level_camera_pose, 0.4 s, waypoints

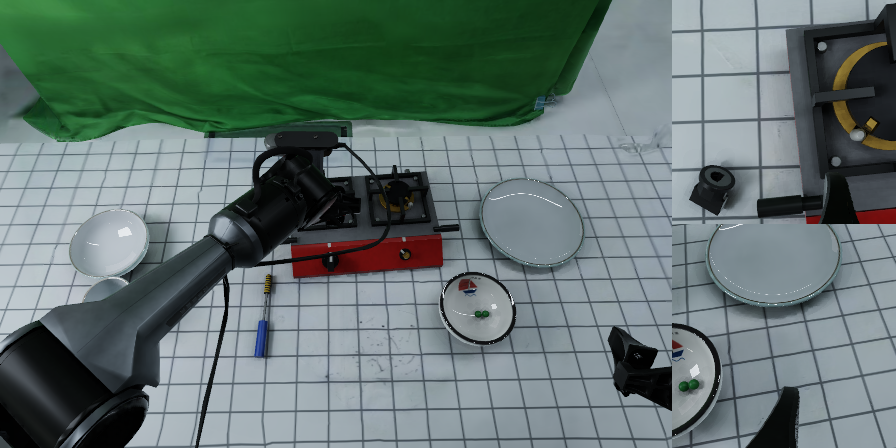R 358 487 118, 13 66 74, 99 0 -17, 74. L -38 557 340, -1 90 44, 100 3 -3, 46. Camera 676, 0 87 49, 100 0 0
R589622279513566574599500483074 L490639335499590544600503497046

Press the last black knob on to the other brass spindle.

R589622279513566574599500483075 L463650331519592535588500453046
